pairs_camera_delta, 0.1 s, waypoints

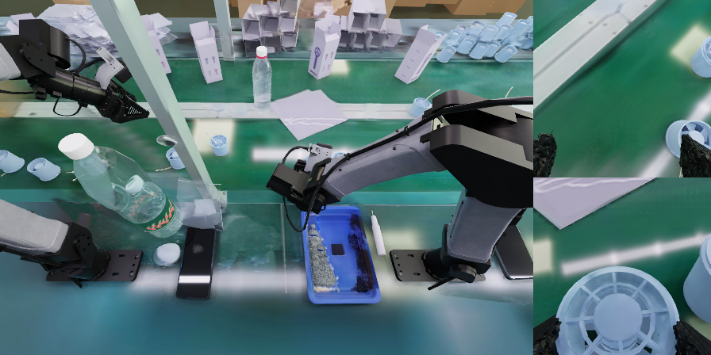R 141 -37 639, 26 -47 84, 95 26 -15, 50. L -351 -193 576, 49 2 87, 68 62 -39, 79. Camera 556, 0 -52 -85

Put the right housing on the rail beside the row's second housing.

R: position x=+7 y=+1 z=-2 rotation rx=+1.0 ry=+2.1 rz=-0.8 grip=-42 | L: position x=+0 y=+0 z=+0 rotation rx=-0.1 ry=+0.2 rz=-0.2 grip=+1
